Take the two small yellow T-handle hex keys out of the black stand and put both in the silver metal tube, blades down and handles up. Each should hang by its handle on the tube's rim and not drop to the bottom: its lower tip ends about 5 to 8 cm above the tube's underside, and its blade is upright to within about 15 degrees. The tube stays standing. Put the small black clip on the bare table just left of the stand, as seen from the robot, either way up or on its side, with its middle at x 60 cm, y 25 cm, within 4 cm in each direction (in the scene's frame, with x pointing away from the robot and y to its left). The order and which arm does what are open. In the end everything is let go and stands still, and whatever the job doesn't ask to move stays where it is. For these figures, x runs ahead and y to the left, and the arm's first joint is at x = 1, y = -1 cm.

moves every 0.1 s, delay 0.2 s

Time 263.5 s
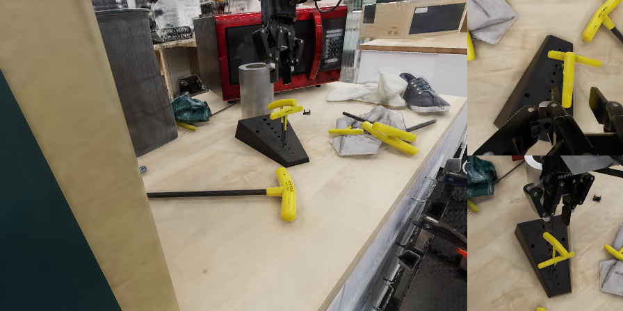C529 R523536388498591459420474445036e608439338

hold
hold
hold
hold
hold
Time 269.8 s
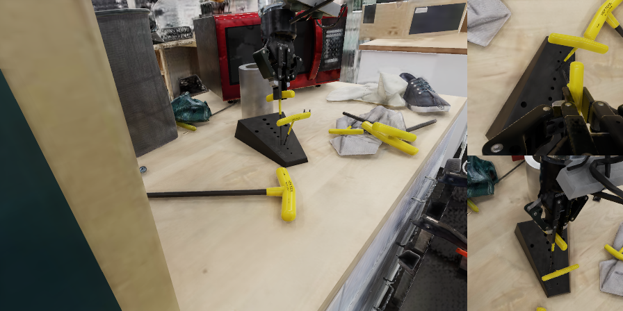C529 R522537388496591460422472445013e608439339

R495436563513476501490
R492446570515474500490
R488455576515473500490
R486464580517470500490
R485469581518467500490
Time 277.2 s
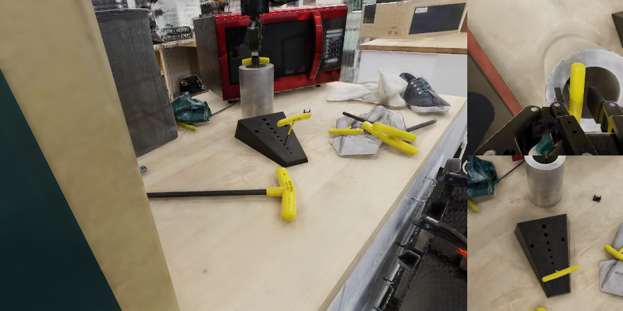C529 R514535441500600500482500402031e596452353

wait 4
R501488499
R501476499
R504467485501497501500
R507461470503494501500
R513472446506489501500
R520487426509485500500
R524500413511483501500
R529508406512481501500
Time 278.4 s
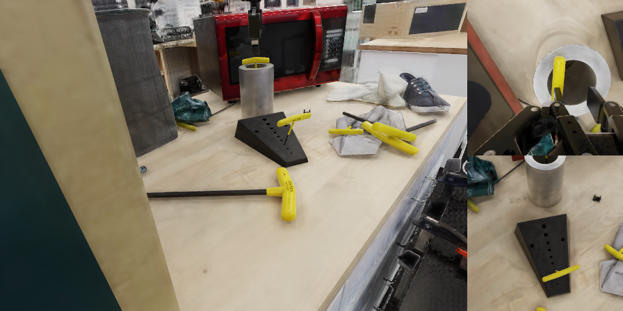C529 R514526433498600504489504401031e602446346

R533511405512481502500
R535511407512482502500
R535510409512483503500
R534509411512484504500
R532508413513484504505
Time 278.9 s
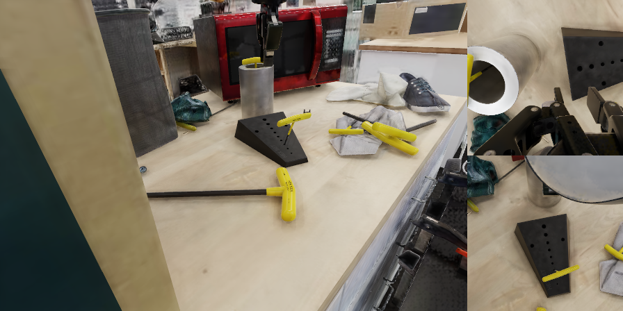C529 R519530400495598517514518403031e619433327

R531508414513483504505
R527511426512484505500
R524514437511485505500
R517517462508489504500
R511519481506493504500
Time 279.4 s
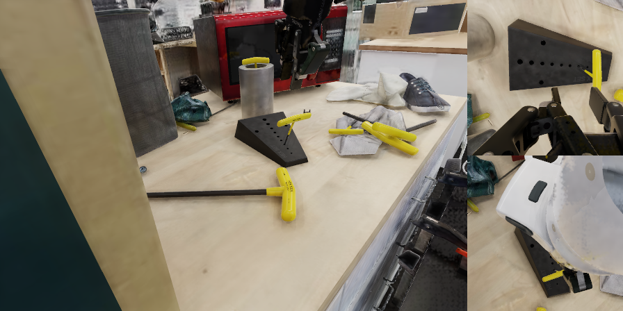C529 R526535370487595530536532412036e636429314

R505513494503497503500
R502506500501500503500
R500500503
R498497504
R499497504
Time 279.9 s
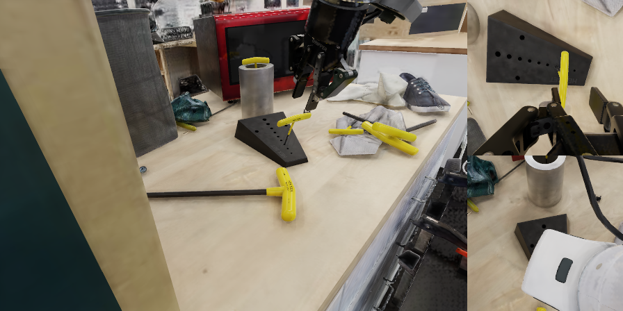C529 R530540364484593533542537417036e641429311

R499497504
R499497504
R499497504
R499497504
R500498504
R500498503
R501499502
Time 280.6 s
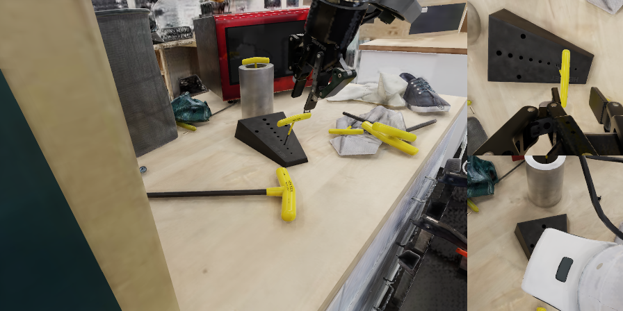C529 R529540365483593533540537416036e641429311

hold
hold
R499509504
R497517507501500501500
R496523509
R495522507
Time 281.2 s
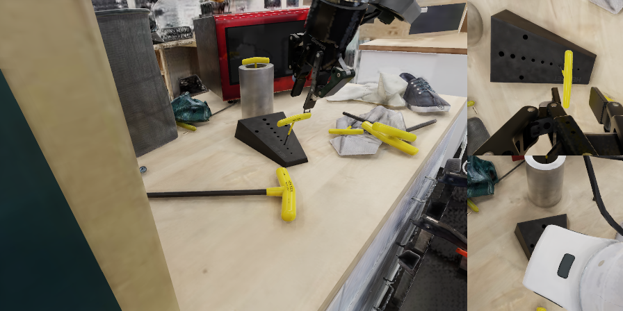C529 R529541366482592534539539417036e640429311

R494521506
R493518505
R493516505
R493515505501500500500
R493514505
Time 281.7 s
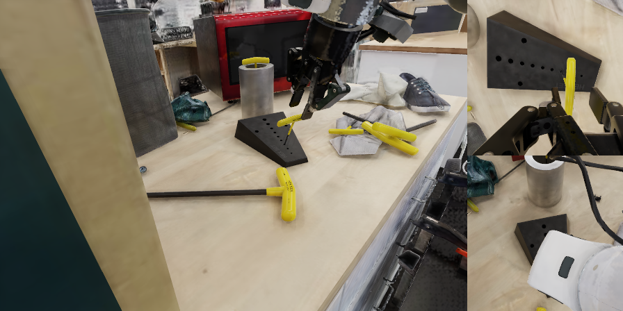C529 R529547368481592535539539417036e636429314

R493513504
R493513504
R493512503
R493509503
R493506502
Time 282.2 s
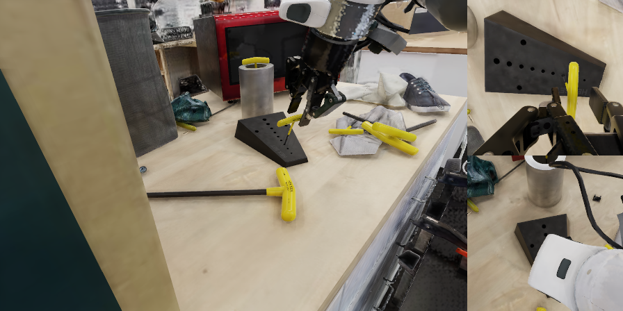C529 R528551369481592535539540417036e633429315

R493504501
R493502501
R493502501
R494502502
R494502502
R494502502
R494502502
R493502502
R494502502
R494502501
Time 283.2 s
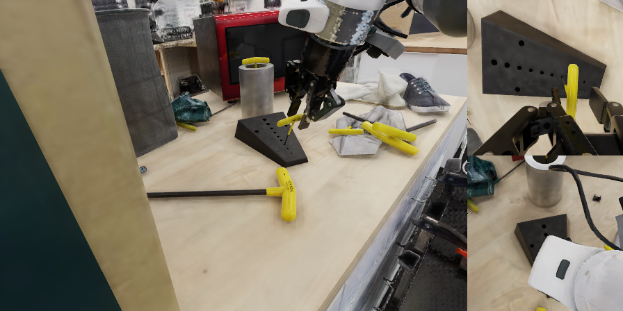C529 R528552369481592535539540417036e632429316

R496501501
R496501501
R497500501
R497500501
R497500501
R497500501
R497501501
R497501501
R498501500
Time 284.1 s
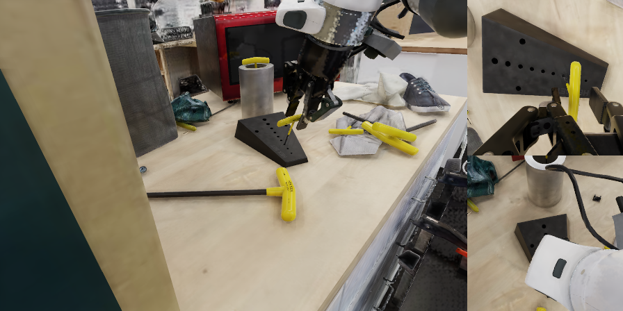C529 R527552370481592535539540417036e631429316

hold
hold
hold
hold
R500500500500500500463
R500500501500500500463
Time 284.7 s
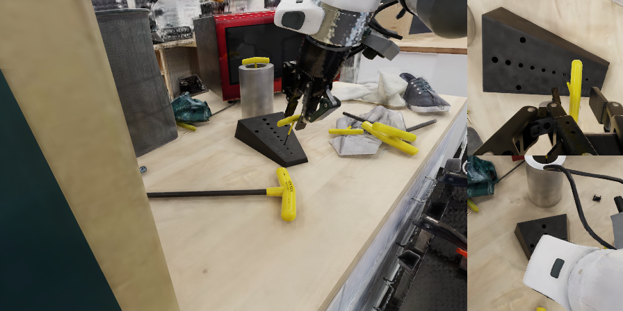C529 R527552369481592535539540417036e631429316

R500500501500500500467
R500500500500500500476
R500500500500500500486
R500500500500500500490
R500500500500500500490
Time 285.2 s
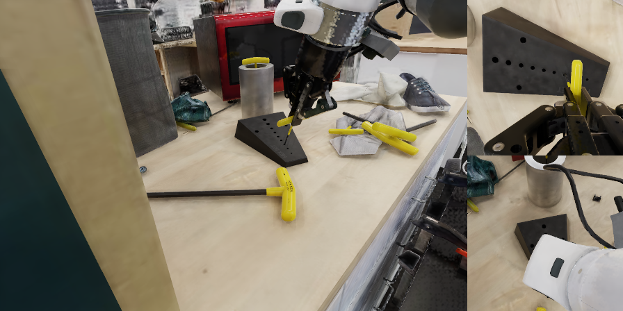C529 R527552370481592535539540417010e631429316

R500500500500500500490
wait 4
R501494498
R502487495
R504478492
R507470489
R509450490
R510432492
R506427513495506498490
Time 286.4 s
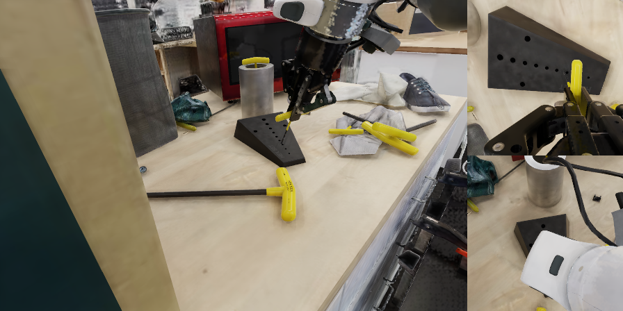C529 R526547369480591536538541417010e634429315

R502429532490512497490
R497438549486516497490
R490447558484517496490
R484455561483517496490
R479460563482517495490
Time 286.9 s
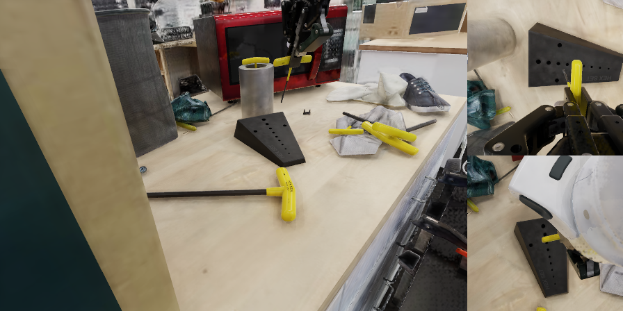C529 R527520383486593533524535409010e639429314

R476464566481518495490
R473466568480518496490
R471472572481517497490
R469477574481516497490
R469487568483513497490
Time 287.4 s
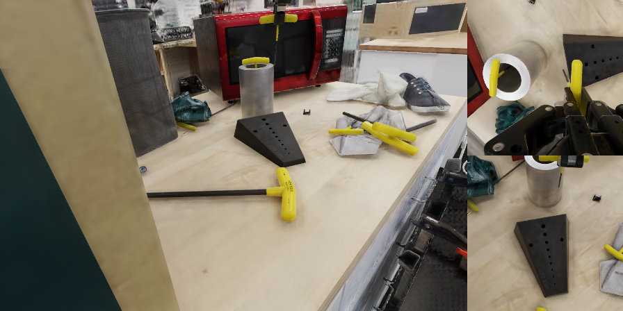C529 R522505412496599516496516401010e620434329

R468493561485510498490
R469495547489506500490
R472495533491503500490
R479495515493500501490
R483493502495498501490
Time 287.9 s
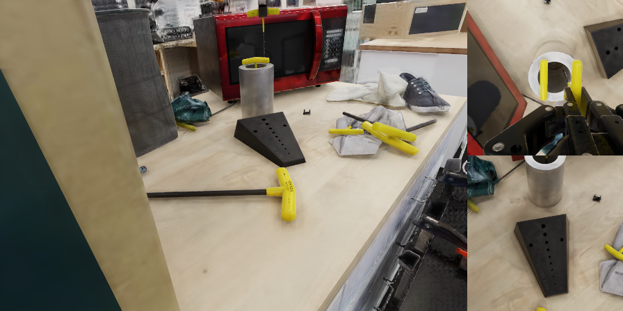C529 R517505434501600504480504402010e603444345

R487492494496497501490
R490490490496497502490
R492491488496497502490
R494492488496497502490
R494493487495497501490
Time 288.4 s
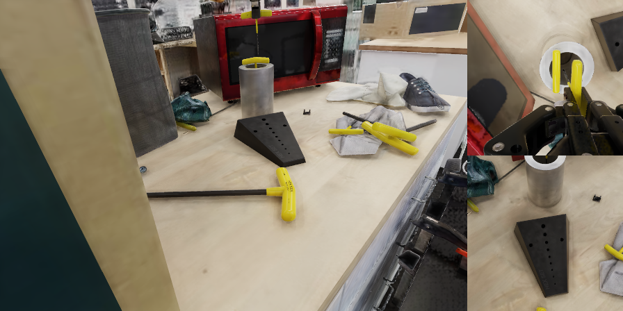C529 R515504437501600504479504402010e598449350

R494494487495497501490
R494494488496497501490
R494494489496497502490
R494494488496497502490
R494494488496497502490
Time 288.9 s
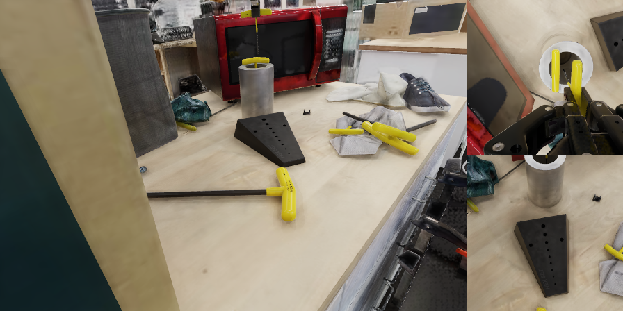C529 R515504437501600503479504402010e598449350

R494494488496497502490
R494494488496497502490
R494494488496497502490
R496495490497497501490
R498496494498497500490
R499498496
R499500498
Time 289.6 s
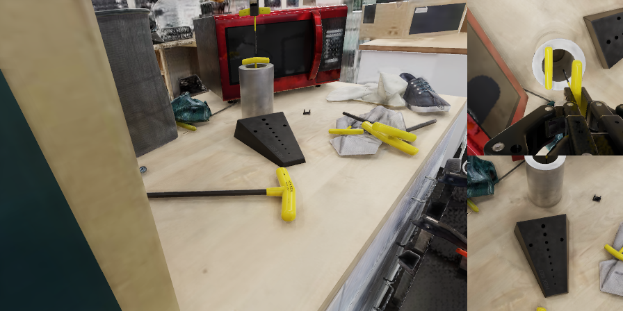C529 R514503435500600500480500402010e597449350

R499501499
R498501499
R499501499
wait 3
R498515497
R498530496
R498540496
R499548497
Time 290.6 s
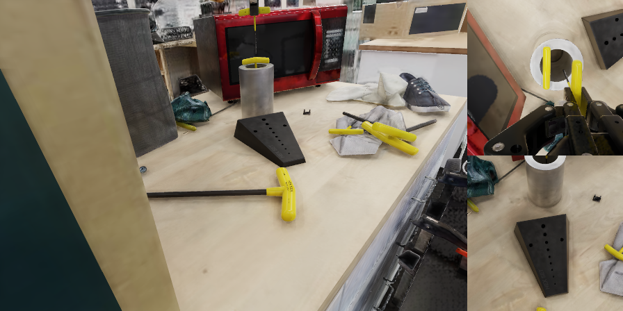C529 R514505434500600499482499402010e597450350

R500550496
R501546496
R502533495
R502527495
R502523496
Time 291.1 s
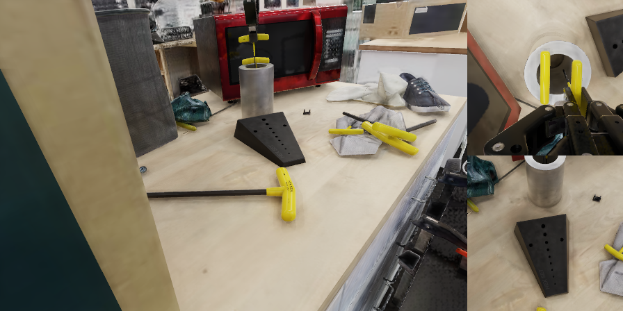C529 R513521434502600499482499402010e596450350

R502521496
R502520496
R501517496
R501514496
R501513496
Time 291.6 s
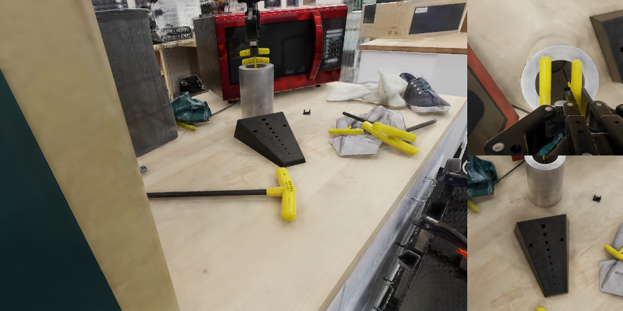C529 R513529433502600499482499402010e596450350

R500513496
R500513496
R500512496
R500509496
R500506497
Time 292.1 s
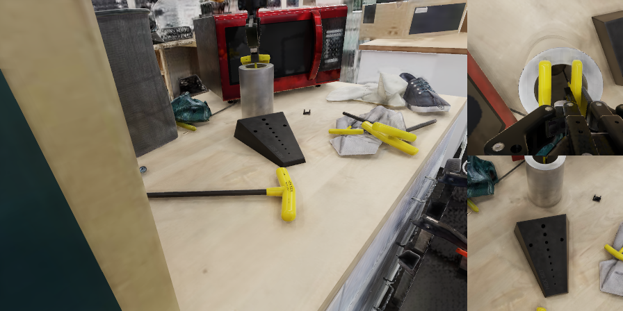C529 R513532433502600499482499402010e596450350

R499504497
R499503497
R499503497
R499503497
R499503497
R500503496
R502501496
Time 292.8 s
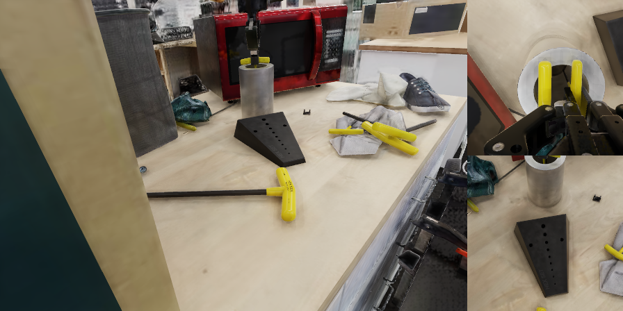C529 R512534433501600500482500402010e596450350

R503499496
R503496497
R503496497
R503496497
R503497497
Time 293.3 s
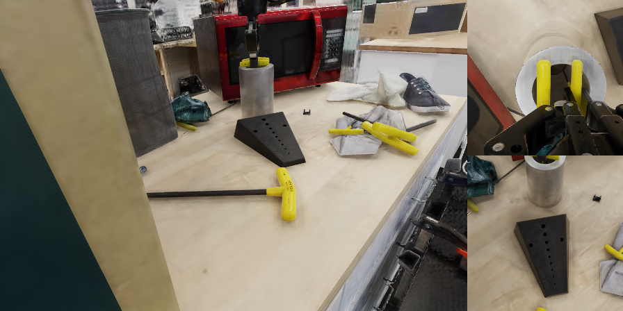C529 R512534433500600500482500402010e596450349

R503497497
R503497497
R503497497
R502497498
R501498499
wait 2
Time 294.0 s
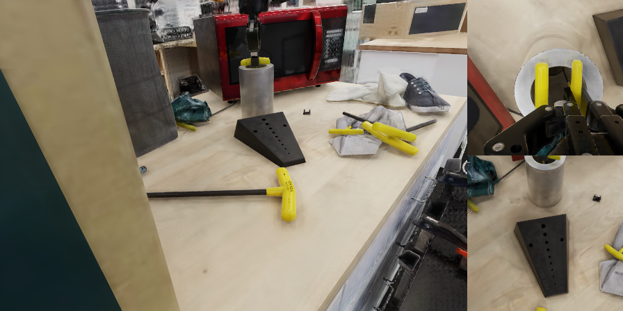C529 R513533432500600500482500402010e597449349

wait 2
R500503500
R500505500
R500504500500500500514
R500503500500500500512
R499501501500500500512
hold
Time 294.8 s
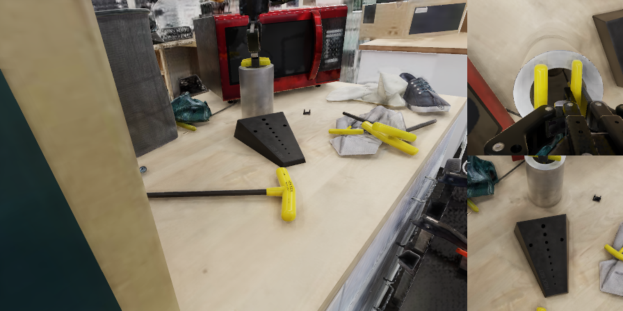C529 R513534432500600500482500402018e597449348

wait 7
R499488501
R499476501
R515468501500500500505
R533464500499501499505
R557482499499501499512
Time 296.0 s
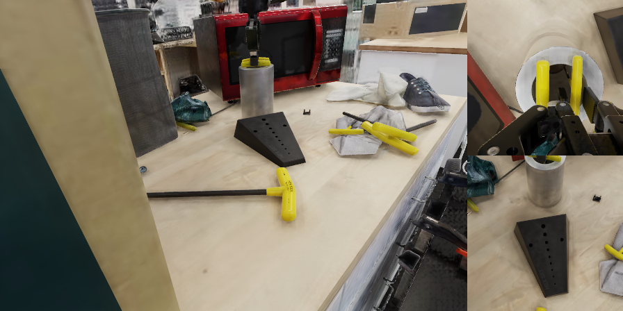C529 R513531433499600501482501402023e599447348

R575503497498501498508
R581531494498500498505
R578550494
R569564492
R562570491
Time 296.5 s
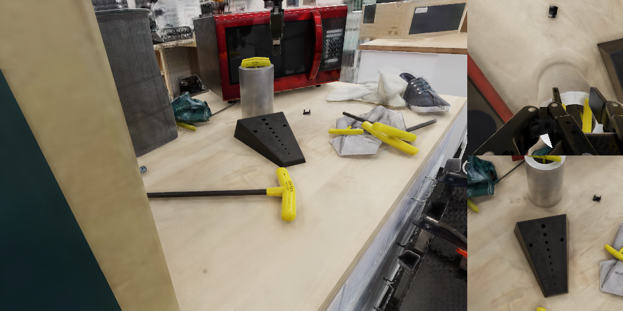C529 R534532436499600500480500402034e607442345

R548566491500500500500
R538559491
R523544492
R513533494
R505520497
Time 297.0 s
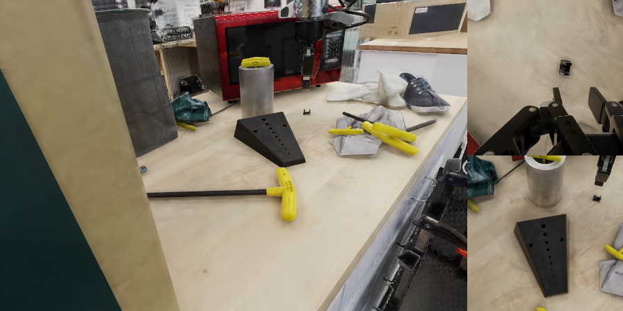C529 R552557434500600500479500402034e611440344

R501511499
R500505501
R500503501
R500503501
R500503501
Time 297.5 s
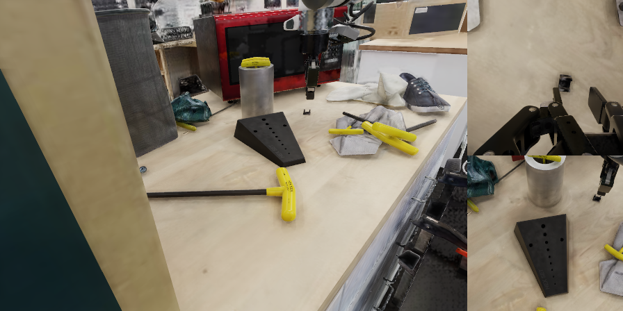C529 R553560433500600500479500402034e611440345

R500503501
R500503501
R500503501
R499503500
R499502500
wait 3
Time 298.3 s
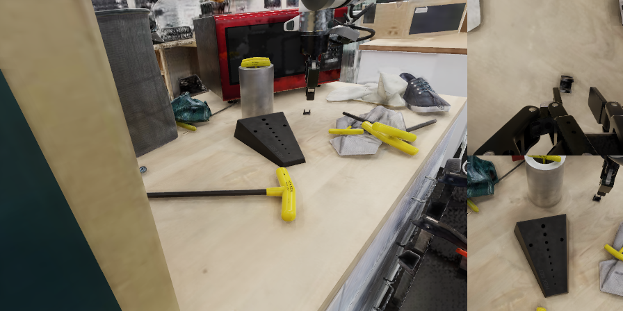C529 R553561434500600500480500402034e611440346

hold
R498510500500502500500
R498518501500504500500
R498524502500506499500
R499521501500505499500
R499518501500505499500
R498515501500505499500
R498512501501506500500
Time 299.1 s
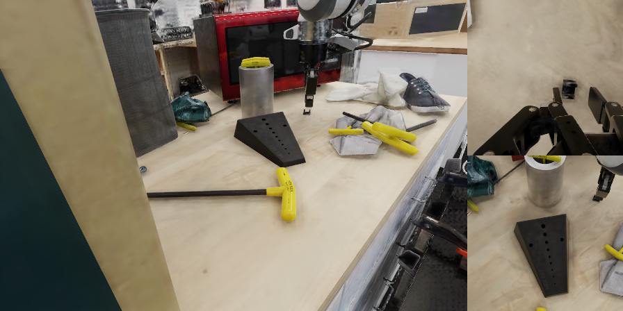C529 R553568434500600499477499403034e609442348

R498511501501506500500
R498510501500505500500
R498510500500505499500
R498510501500505499500
R498508501500504499500
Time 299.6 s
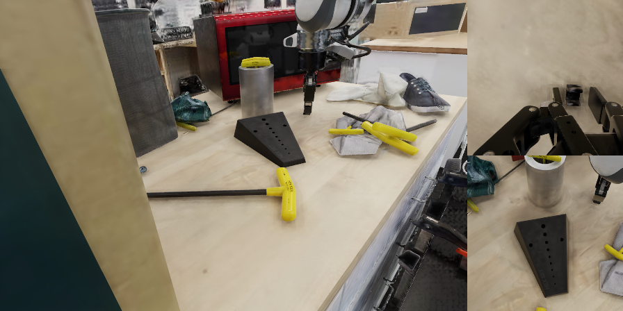C529 R552572434499600499473499404034e607444349

R498505501500504500500
R498502501501503500500
R498501501
R498501501
hold
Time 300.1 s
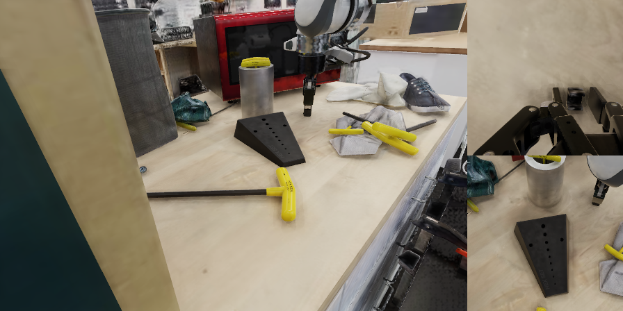C529 R552574434499600500472500404034e606444350

hold
hold
hold
hold
hold
hold
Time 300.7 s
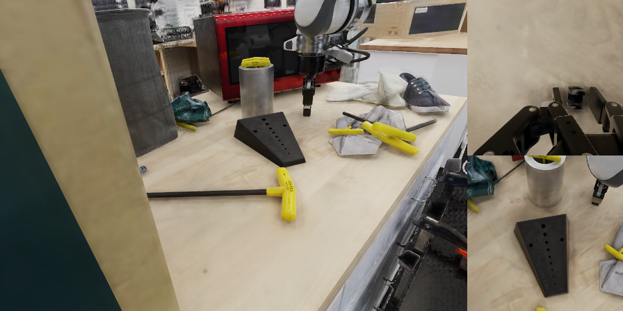C529 R552574434499600500470500405034e606444350

hold
hold
R500501500500500499465
R500501500500499499465
R500501499500499499469
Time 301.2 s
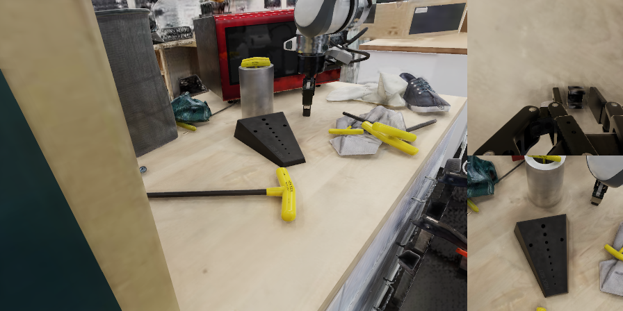C529 R552574434499600500469500405031e606444350

R501502499499499499478
R501502499499499499484
R501502499499499499484
R501502499499499499484
R501502499
R501502499
R501502499
R501502499
R493484491
R484466483
R475460474
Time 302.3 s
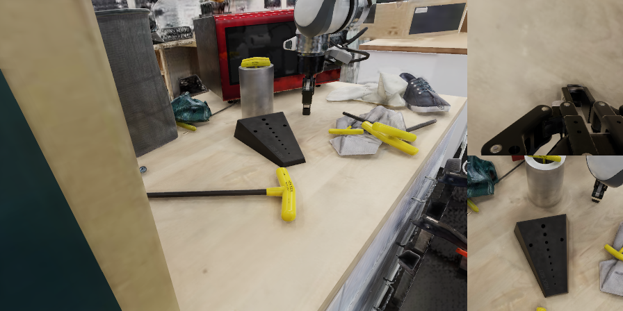C529 R551573434499600500470500405015e606444349

R471455469
R472457466
R483467475
R485470476
R484472475
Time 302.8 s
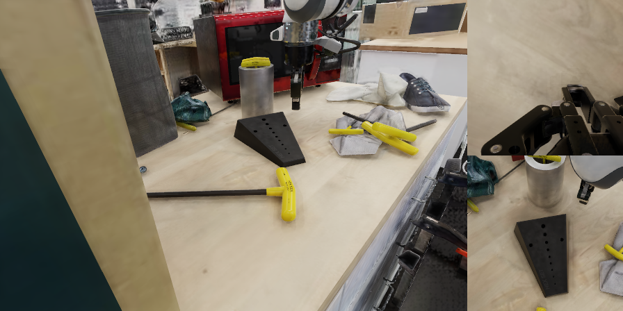C529 R539564425499600500471499404015e606442345

R480470471
R484473477
R482474475
R481475474
R477475471
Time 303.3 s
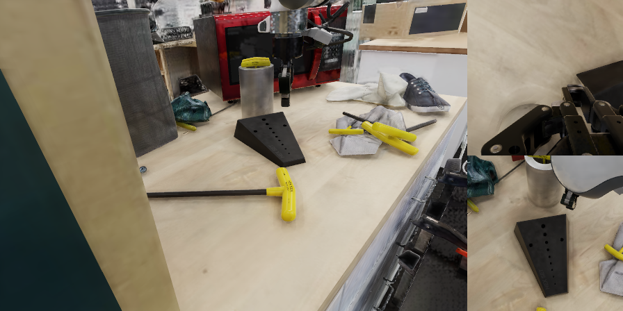C529 R529558415499600499471499404015e606440340

R483478477
R481481475
R480484474
R476486471
R482487477
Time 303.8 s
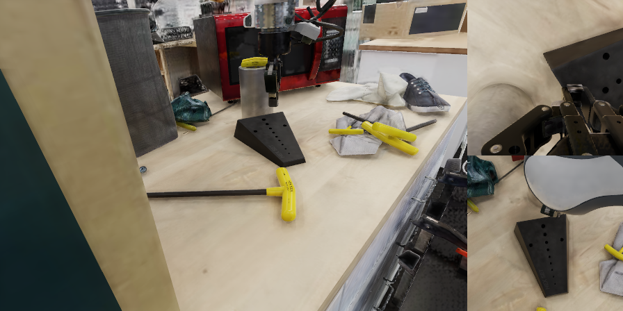C529 R519555405499600499471499404015e605440338

R480492477
R478496477
R473500475
R479500482
R477504482
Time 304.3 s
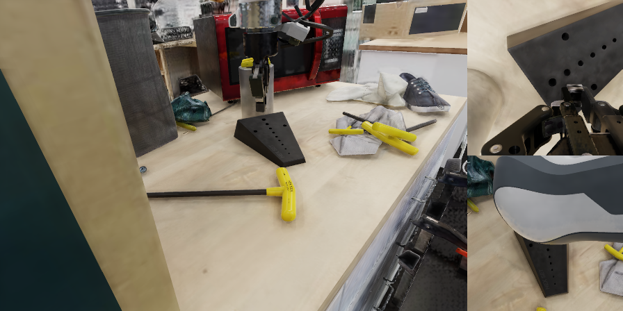C529 R511555396499600499471499404015e602440336

R475507482
R471509478
R476506484
R474508484
R472510484
